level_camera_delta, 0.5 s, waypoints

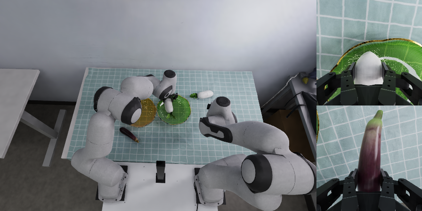R 307 1129 419, -1 100 -4, 96 0 -28, 37. L 60 1211 659, 0 100 -1, 100 0 7, 45. Camera 1255, -1 89 46, 100 1 0

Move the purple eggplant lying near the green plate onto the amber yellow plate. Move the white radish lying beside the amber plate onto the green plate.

R500500500500500500463 L501499501500500500460
